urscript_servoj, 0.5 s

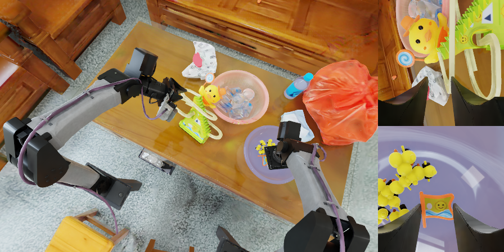R joints 11 119 83 -48 19 69, 395 -261 238, 17 -30 -94, -86 -50 1, 41. L joints -7 97 77 -33 46 103, 425 161 412, 33 -76 -56, -65 24 -72, 30. Camera 151 -3 986, 29 14 -95, 44 -90 0
servoj([0.1901, 2.0683, 1.4504, -0.8311, 0.3337, 1.2076]) # right
rq_move(135) # right
servoj([-0.1189, 1.6930, 1.3393, -0.5699, 0.7977, 1.8039]) # left
rq_move(169) # left

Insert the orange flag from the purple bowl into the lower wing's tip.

rq_move(154) # right
servoj([-0.1663, 1.7434, 1.2825, -0.4649, 0.7897, 1.7689]) # left
rq_move(170) # left
